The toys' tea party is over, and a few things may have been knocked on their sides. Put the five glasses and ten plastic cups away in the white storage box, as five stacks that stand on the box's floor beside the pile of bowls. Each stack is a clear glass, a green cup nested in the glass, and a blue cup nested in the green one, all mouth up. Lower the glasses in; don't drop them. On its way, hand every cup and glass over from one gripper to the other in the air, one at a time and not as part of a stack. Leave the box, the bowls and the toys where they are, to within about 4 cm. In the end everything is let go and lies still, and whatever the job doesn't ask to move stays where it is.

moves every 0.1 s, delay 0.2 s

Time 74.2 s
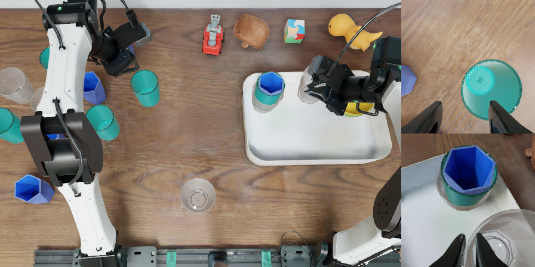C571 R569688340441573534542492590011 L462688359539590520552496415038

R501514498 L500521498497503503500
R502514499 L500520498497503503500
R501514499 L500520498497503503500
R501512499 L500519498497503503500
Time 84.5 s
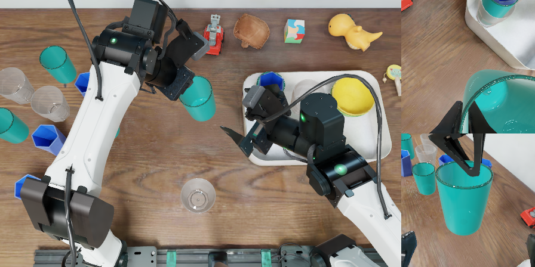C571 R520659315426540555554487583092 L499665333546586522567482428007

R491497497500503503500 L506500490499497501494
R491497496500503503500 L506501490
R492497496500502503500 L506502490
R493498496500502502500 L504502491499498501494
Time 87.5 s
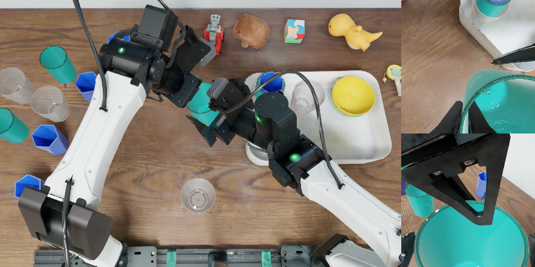C571 R504663323425533558558490581092 L501665329546586522570481431007

R499500502500501500469
R500499501500501500469
R500499500500500500485
R501499501500501500488
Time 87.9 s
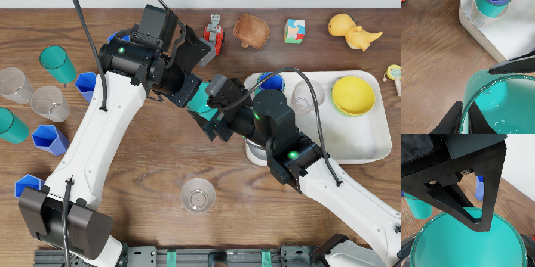C571 R503663324425533558558490581075 L502665329546586522570481431007

R501499501500501500488
R501499501500501500488
L500501499500500500516
L499500500500499500516
L499500500500499500513
hold
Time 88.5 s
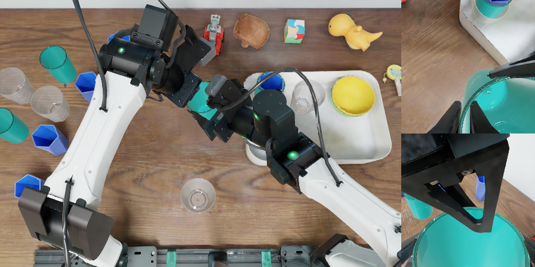C571 R503663324426532558559490580073 L502664329546586523570481431015

L489491500
L479480499499498501500
R499500498 L481478502
R513501504500499501490 L476483513505497500500
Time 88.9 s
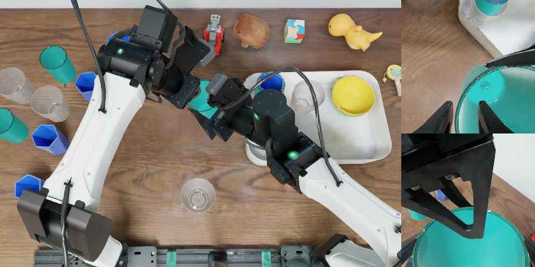C571 R503662324426532559559490580073 L500664327545587520570480432022

R528501510500500502490 L471495513503496501500
R539502513500500503490 L465500513502495502500
R536503511 L465502513503495504500
R533502504 L465508512502495504500
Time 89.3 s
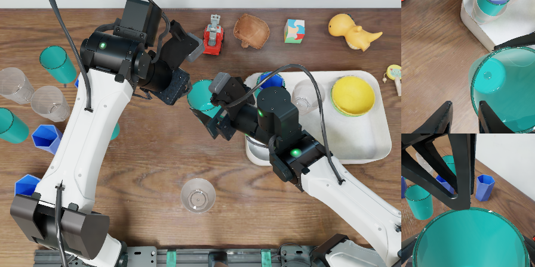C571 R506662326425532558559492580073 L495660329546586522572479434022

R531501500502497502490 L464513511501495504500
R539500503502497503490 L456517514501493505500
R528502499502497502490 L466513511501495504500
R527502498502496502490 L467514511501496504516
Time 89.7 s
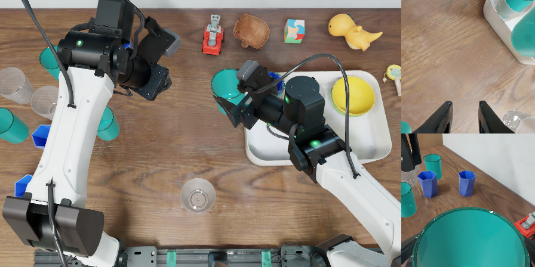C571 R519663332428531562563494577073 L484662332542587526577481439022

R530502499502496502490 L464515513501495504516
R539502502502497502490 L456519515500494505508
R527503498502496501490 L466517511500495504500
R525504498502495502490 L467520512499496504500
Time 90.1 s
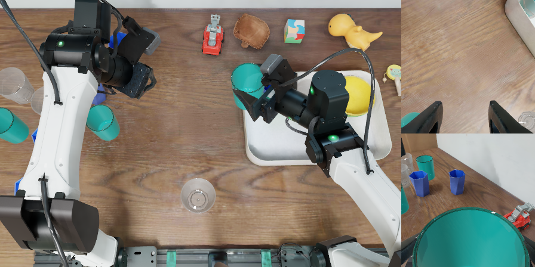C571 R530662336428528563565496576073 L473665336538587530581484444037

R528506500501495502490 L464524513498495504500
R536507504500496502490 L456527516498493505500
R525508501500496501490 L465527512496495504500
R524504502501495502490 L465529511495495504500
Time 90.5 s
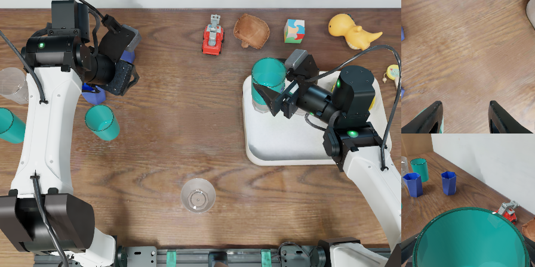C571 R540662338427526564565497576073 L464667339534587535585488449037

R528500504502496502490 L462529513496495504500
R537501508502497503490 L455531515497493504500
R525500504502496502490 L464527511496495504500
R524500503502496502490 L465527510496495504500
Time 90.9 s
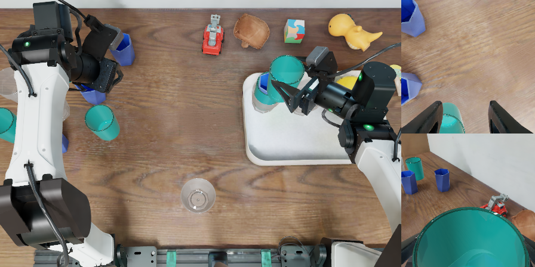C571 R551663341427524564566499575073 L453672343529588537589490455037

R528499504502496502490 L462528512496495504500
R537500508502497502490 L454530514497493504500
R527502504502496502490 L463525511497495503500
R522505502502496502490 L463522512498495504500
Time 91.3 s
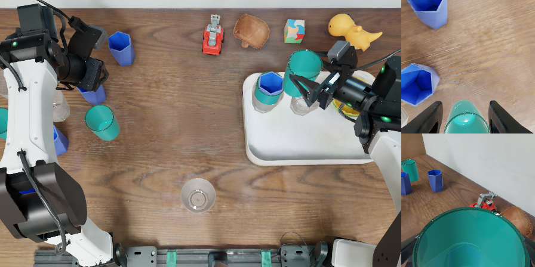C571 R561663344427523565567501575073 L443677346524589538592491461037

R522507501502496502490 L461521515498495504500
R526510503502497502490 L455523517499494504500
R520508501502497502490 L463519514499495504500
R512512498502496501490 L469519512499496504500
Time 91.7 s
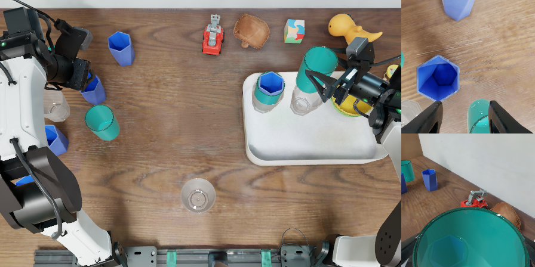C571 R569665347427521565567502575073 L433683348520590538594493467037

R507514497503496501490 L473518513499497503500
R507516497503497500490 L473520513499496503500
R506517496 L474521510499496503500
R504515494 L480516508499497502500
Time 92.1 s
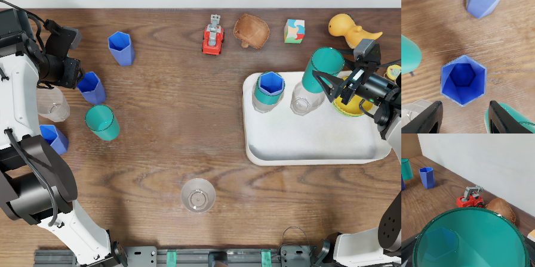C571 R574668349426520564566502575073 L426687351517591539595495471037

R503516493 L485516506498498502500
R502517492 L488518506
R502520492 L489519506
R501521492498498502490 L491520506
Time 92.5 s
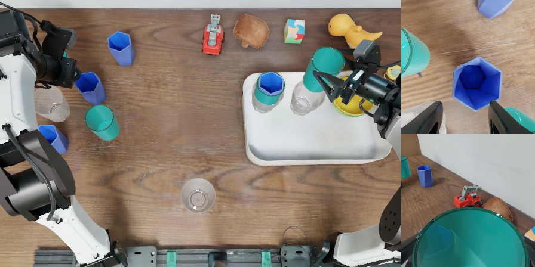C571 R574670350426519564566500575073 L423689353515591540596496472037

R502521491498499502490 L493522505
R501520491 L494524503496499500500
R501518491498499502490 L494524501496499500500
R501515492498499502490 L494523500495499500500
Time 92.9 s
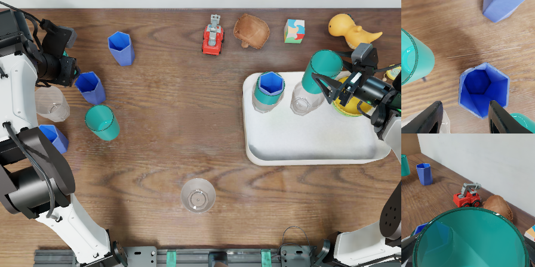C571 R574673350426519564565500576073 L422690355514590541596498472037

R501513491498499502490 L494521498495499499500
R501512491497499502490 L494520498495499499500
R501512491497499502490 L495519499496499500500
R501511492497499502490 L495519499496499500500
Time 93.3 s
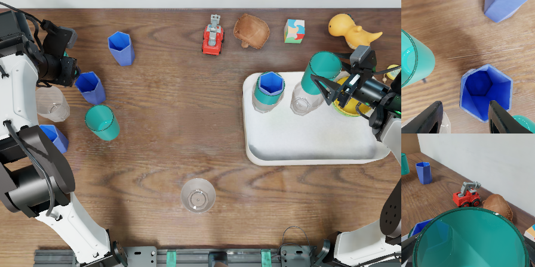C571 R574674350426518564565499576073 L422691355514590541596498472037

R501509493498498502490 L496516499496499500500
R501506496 L497510499
R500503497 L497504499
R500501498 L498499500
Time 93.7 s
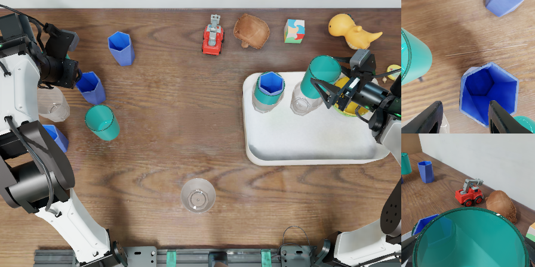C571 R575676348425519564565502576073 L422696355514591538596497473037

hold
L499498500
L499498500
hold
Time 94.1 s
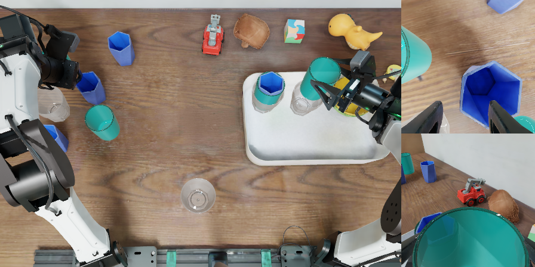C571 R575677348424518563564502577073 L422697355514592538596497473037

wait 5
R499515501 L497508501501503500500
R499530501 L495518502501505500500
R499530501 L496519502500505500500
R498533500 L504525501498506498500
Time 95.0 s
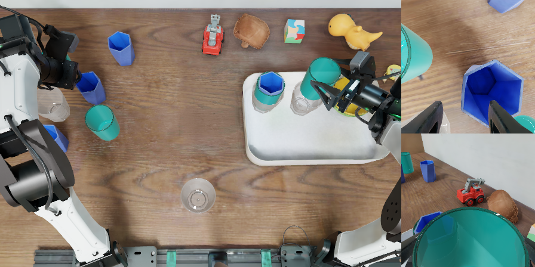C571 R575678348424518563564501577073 L421697355513591538596498473037

R498532501 L509526504499506498500
R497537500 L511526506500505498500
R496539499 L512527505499504498500
R496524500 L511520502498503498500
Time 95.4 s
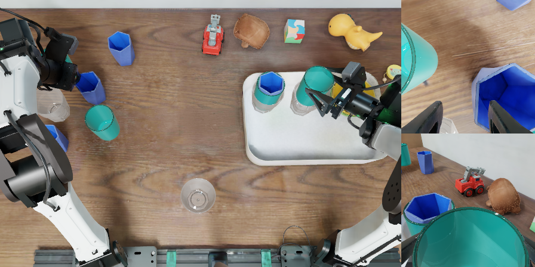C571 R575690348424518563564500577073 L419702357513591538595499470037

R497510501 L511514500498503498500
R497502501 L511509500499503498500
R497501501 L511508500500503498500
R497501501 L511508500500503498500
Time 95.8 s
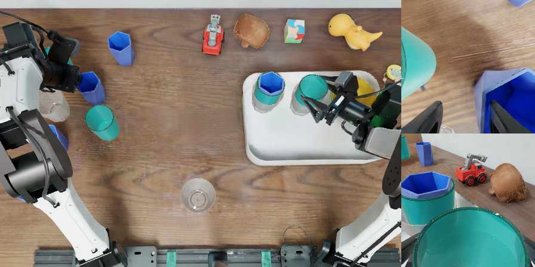C571 R575697347424518563564502577073 L418706358514592538595498470037

R497501501 L512508500499503498500
R498501501499500500516 L510505500499503498500
R499502501498500500516 L507503501
R499501501499501500511 L503502500500501499463
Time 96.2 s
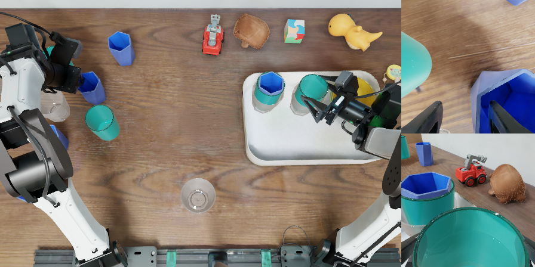C571 R575697347424518563564501577075 L420707358515592537595497469037

R500501501 L501501499500500500463
R507488497 L500500499500500500486
R513477491
R514470492503500498500
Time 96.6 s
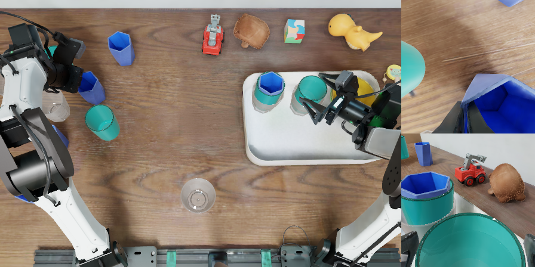C571 R575698347425519563565503576087 L421708358516591537595496468005

R518453493509499496500
R517446492510498496500
R516445493512498495500
R512454497514498494500 L498492498
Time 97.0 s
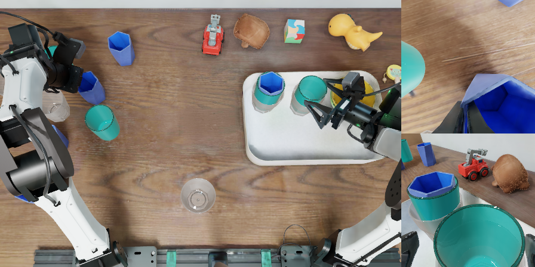C571 R578695343425523562566514574087 L421708358516591537595496468005

R507468500513498495500 L497484498
R504479500510498497500 L496469499
R503482500508498498500 L495455501
R503482500507498498500 L492441509506499503496
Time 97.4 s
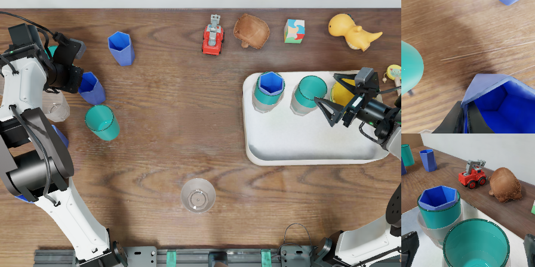C571 R581687342425522563566509575087 L422708356518592535594494467005

R504483500507499498500 L491436513508499504496
R503484501506499498500 L491439512508499504496
R502487501505499498500 L491450511508499504496
R501493501503499499500 L492457509507499503496
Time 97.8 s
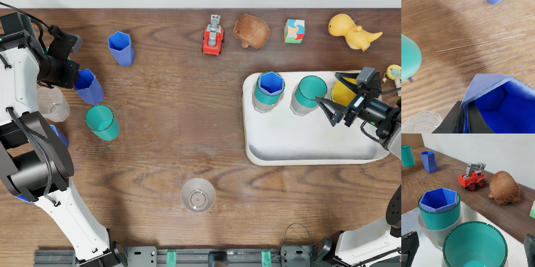C571 R581685342425520563565506576087 L422698355519593531594491467005

R501498500 L493461506506499503496
L493462506506499503496
L493466506506499503496
L493469505505499502496
